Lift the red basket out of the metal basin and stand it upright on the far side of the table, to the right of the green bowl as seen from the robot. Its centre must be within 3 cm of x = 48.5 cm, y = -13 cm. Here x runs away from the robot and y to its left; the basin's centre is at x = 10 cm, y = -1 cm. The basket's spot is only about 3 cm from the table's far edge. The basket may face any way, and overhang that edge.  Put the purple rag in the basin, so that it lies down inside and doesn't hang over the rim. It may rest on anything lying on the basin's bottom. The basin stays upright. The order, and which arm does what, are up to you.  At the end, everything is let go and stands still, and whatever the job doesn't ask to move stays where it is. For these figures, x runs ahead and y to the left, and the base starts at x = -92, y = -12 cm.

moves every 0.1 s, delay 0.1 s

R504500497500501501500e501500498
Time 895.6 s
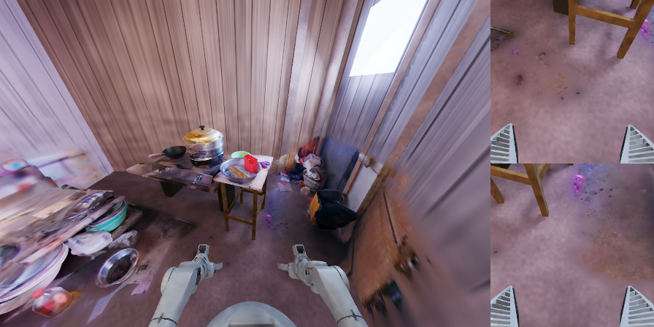C530 R561721348499587549600500502119e552610233 L448720348499587550600501500119e438610232 E500530

R516501489500504502500e504499492
R531502476500508504500e508498482
R548501464500511505500e513497473
R564496454501513505500e517494465
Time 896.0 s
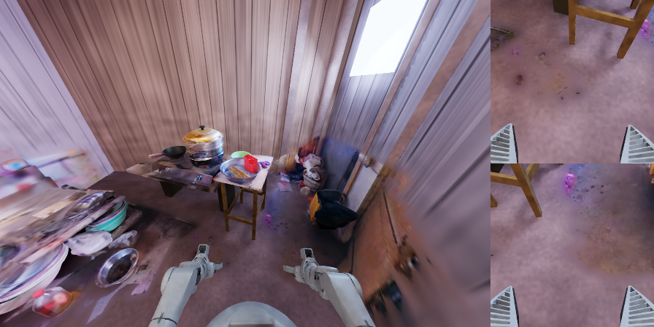C530 R570721342499587549600505493119e554610228 L448720348499587550600501500119e438610232 E500530

R577487447502514504500e521490458
R589475442503515502500e524485452
R597459440505514499500e526480449
R598443440506511497500e526473446
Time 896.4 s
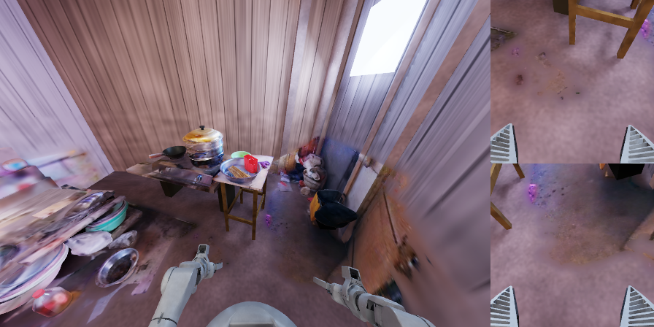C530 R605712322506585553595511472119e563605212 L448720348499587550600501500119e438610232 E500530

R594428444507508494500e528467446
R585414452508504492500e528460447
R570404462507499491500e527456451
R552401473506496490500e526453457
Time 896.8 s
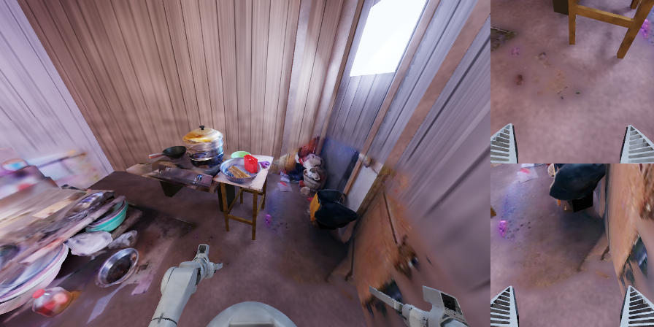C530 R644679302520577561592507462119e574592192 L448720348499587550600501500119e438610232 E500530

R532405485505493490500e523451462
R516414493504491491500e520452469
R503427499502490492500e517456476
R494442502501491494500e514463482
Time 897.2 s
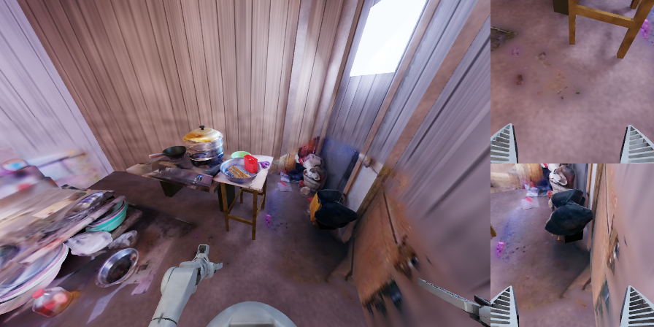C530 R658640298524568569595497470119e584574178 L448720348499587550600501500119e438610232 E500530

R490459504500492496500e511472488
R492478503500495498500e507483494
R495492501e503492497
R498497500
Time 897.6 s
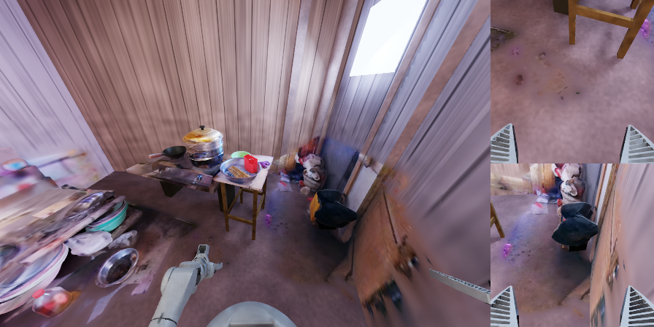C530 R656626299521567572597492479119e587564174 L448720348499587550600501500119e438610232 E500530

R499498501
R499499501
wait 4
B505501503
B510502507
B515503510
B518504510
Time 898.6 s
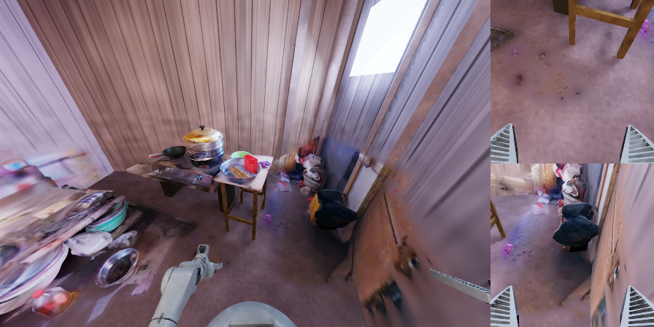C530 R656625300521566572597492479119e588564174 L448720348499587550600501500119e438610232 E500530

B520505512
B520505512
B521505512
B521505513
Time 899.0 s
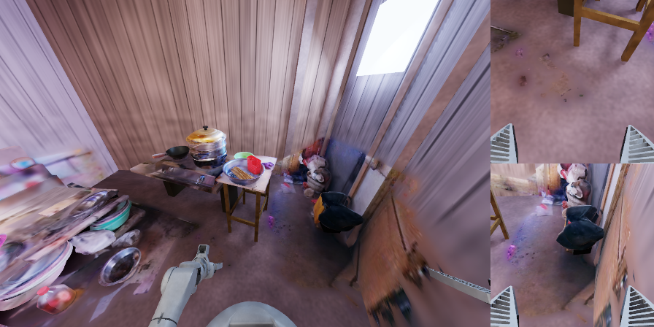C530 R656625297521566572597492479119e587563171 L448719346499587550600501500119e438610230 E500530

B521505513
B521505512
B521505512
B521505512
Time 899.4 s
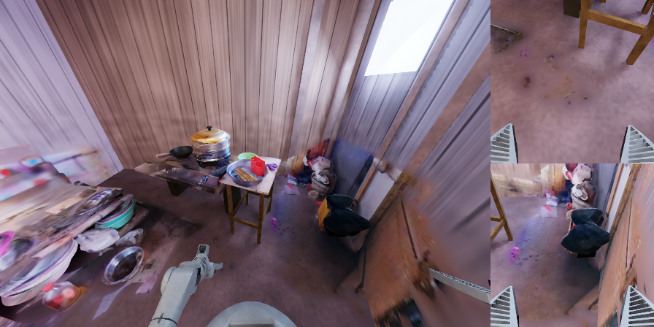C530 R653624294522566571597492477119e583562169 L447718346500587550600501498119e435609230 E500530

B521506512
B521506512
B521506513
B521505513
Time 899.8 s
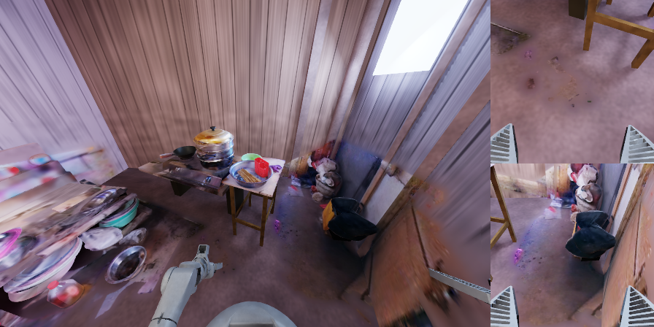C530 R654624296521566572597492478119e585562171 L447719346499587550600501499119e436609230 E500530

B521505513
B521505512
B521505512
B521505512
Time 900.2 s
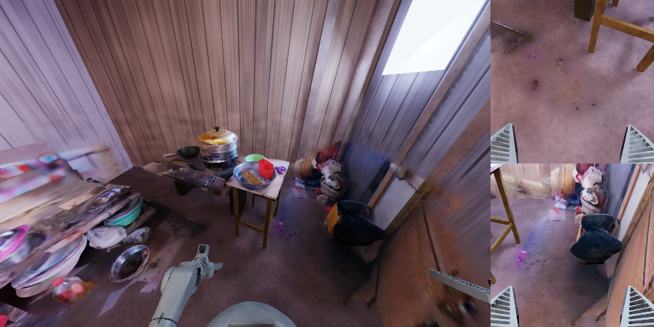C530 R658628294522566572597492478119e588567168 L451723345500587550600501499119e439613229 E500530

B521505512
B521505513
B521505513
B521505513
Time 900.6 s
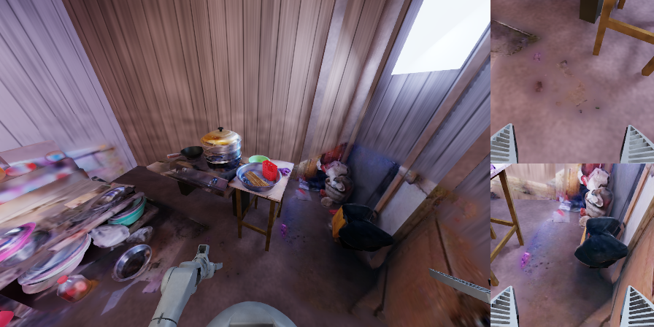C530 R659622295520566572598492480119e593560168 L451716341498587550600501501119e443607225 E500530

B521505512
B521505512
B521505512
B521505512
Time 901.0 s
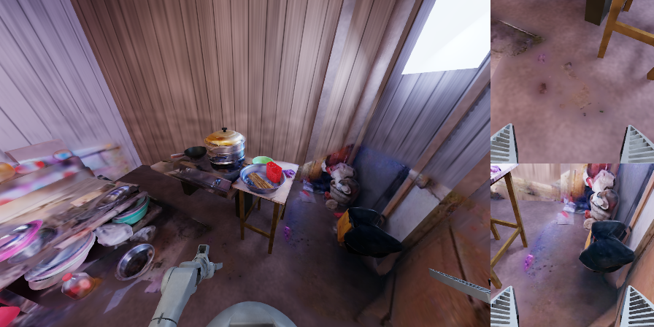C530 R657625297521566572597492479119e589563171 L449719345499587550600501500119e439610229 E500530

B521505513
B522505513
B522505513
B522505512
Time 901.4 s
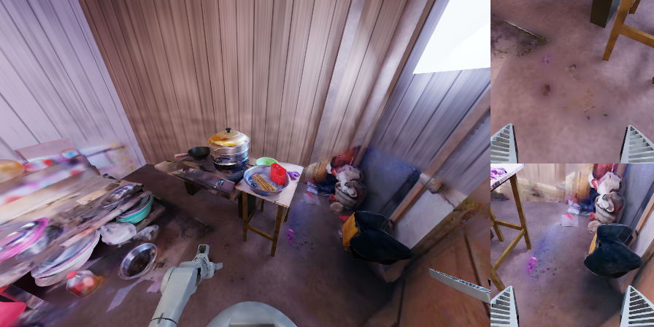C530 R658624300520566572598492480119e591562174 L450718347499587550600501501119e441609231 E500530

B521506512
B521506512
B521505512
B521505512
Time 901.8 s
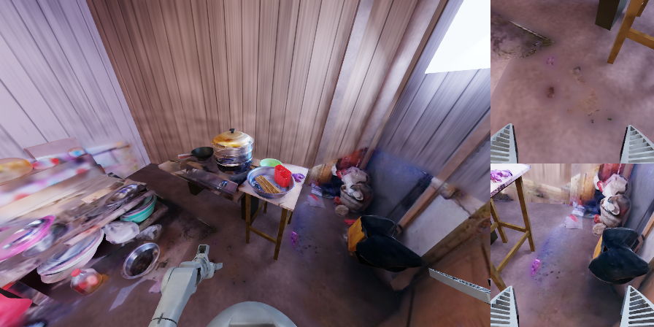C530 R659626298520566572598492480119e592565171 L451721345499587550600501501119e442611229 E500530

B521505512
B521505512
B521505512
B521505513
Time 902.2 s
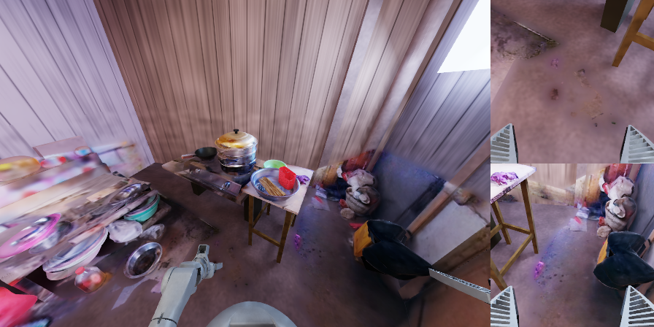C529 R653623300521566572598492479119e585562174 L445718348499587550600501500119e435608232 E500530

B521505513
B521505513
B522505512
B522505512
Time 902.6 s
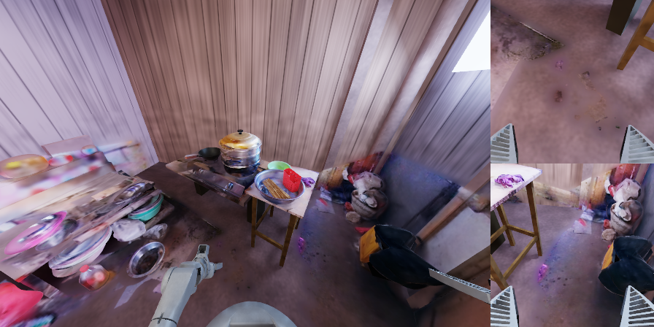C530 R660623300521566572597492479119e591561175 L452717350499587550600501500119e442608233 E500530

B522505512
B521505512
B521505513
B521505513
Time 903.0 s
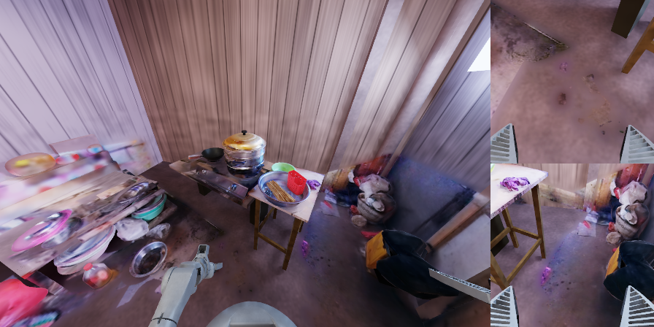C529 R658627300521566572597492479119e590565174 L450721349499587550600501500119e441612232 E500530

B521505513
B521505512
B521505512
B521505512
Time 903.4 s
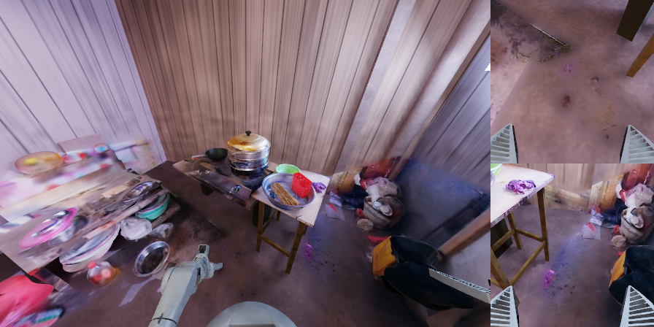C530 R657624298521566572597492479119e588562173 L449718348499587550600501500119e439609232 E500530

B521505512
B522505512
B522505512
B522505513
